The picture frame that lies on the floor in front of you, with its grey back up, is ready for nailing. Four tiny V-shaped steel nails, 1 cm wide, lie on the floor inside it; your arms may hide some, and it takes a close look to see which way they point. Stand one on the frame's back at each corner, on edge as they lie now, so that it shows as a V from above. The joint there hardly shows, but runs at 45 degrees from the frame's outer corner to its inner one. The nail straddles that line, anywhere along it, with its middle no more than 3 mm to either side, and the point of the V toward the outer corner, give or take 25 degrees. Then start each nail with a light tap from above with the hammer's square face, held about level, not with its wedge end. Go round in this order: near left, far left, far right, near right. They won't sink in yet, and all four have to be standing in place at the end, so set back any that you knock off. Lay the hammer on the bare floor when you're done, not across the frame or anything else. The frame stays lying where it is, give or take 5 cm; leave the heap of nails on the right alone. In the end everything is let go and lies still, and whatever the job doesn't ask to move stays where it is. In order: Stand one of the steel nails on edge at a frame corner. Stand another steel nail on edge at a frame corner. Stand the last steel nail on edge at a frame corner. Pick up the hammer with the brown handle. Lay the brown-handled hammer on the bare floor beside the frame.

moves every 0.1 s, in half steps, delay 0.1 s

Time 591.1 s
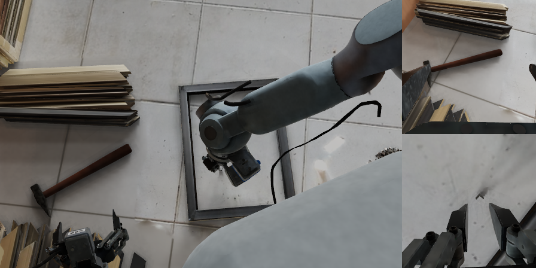C573 R512791324499600502420500440025e576654335 L445740287480558579597498526102e482663146

R503520497
R503512497
R501506494
R501504494
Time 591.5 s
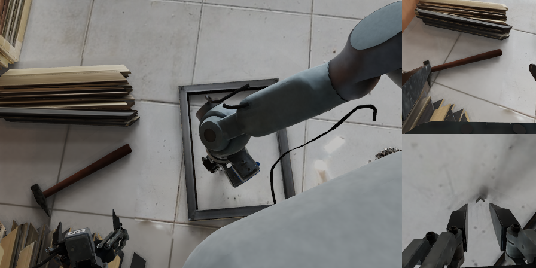C573 R512794324499600502420500440025e575655334 L445740287480558579597498526102e482663146

R501504494
R501504494
R501502494
R501502496
hold
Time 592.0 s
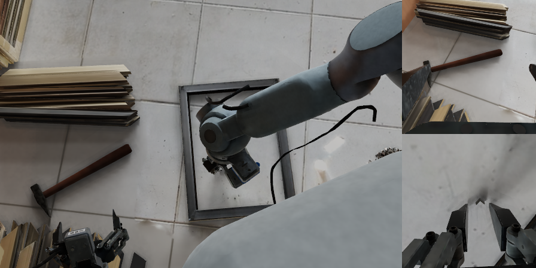C573 R513794324499600502420500440025e575655334 L445740287480558579597498526102e482663146

hold
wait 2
R498500500
R499502498
R500502498500500500475
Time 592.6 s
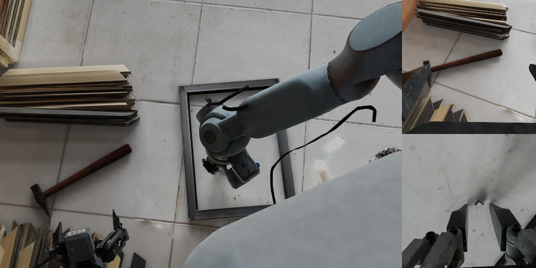C573 R512794323499600502420500440025e575656334 L445740287480558579597498526102e482663146

R500500500500500500475
R500500500500500500485
R500500500500500500492
R500500500500500500492
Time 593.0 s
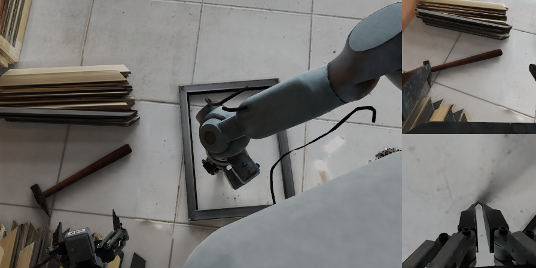C573 R512795323499600502420500440009e575656334 L445740287480558579597498526102e482663146

R500500500500500500492
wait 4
R500488500
R500478500
R499470504
R497468505
R495480503
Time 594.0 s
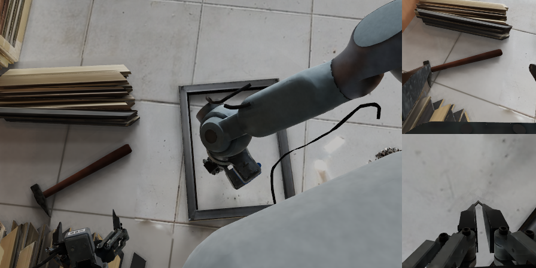C573 R513791323499600502420500439009e576654335 L445740287480558579597498526102e482663146

R495490503
R499496504
R499496504
R499496504
R499498504
R499498504
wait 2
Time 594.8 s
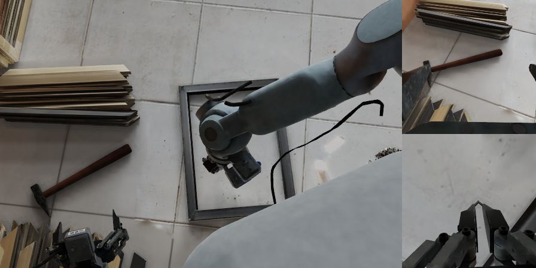C573 R513789323499600502420500439009e577653335 L445740287480558579597498526102e482663146

hold
hold
R510500494500498500504
R521500489
R545500474499492498500
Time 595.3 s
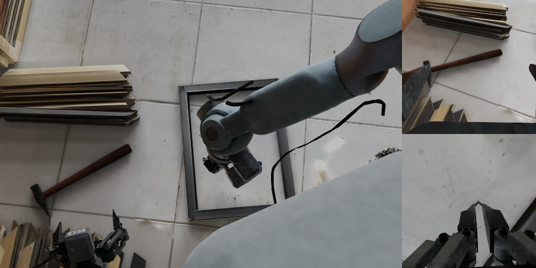C573 R514789323499600502420500439009e578652335 L445740287480558579597498526102e482663146

R563500462499488498500
R582498448498486500500
R593498440498484500500
R600498434498484500500
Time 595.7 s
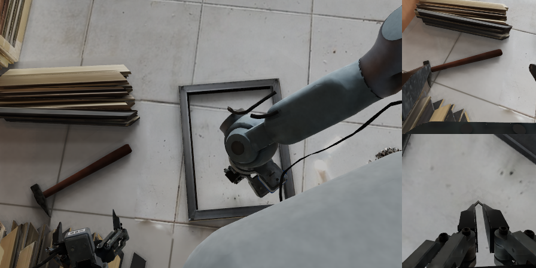C573 R527789316499600502425501433009e587650335 L445740287480558579597498526102e482663146

R601496432498484501500e576490485
R596498433496484499500e570492482
R588502433496486499500
R566506448498490500500
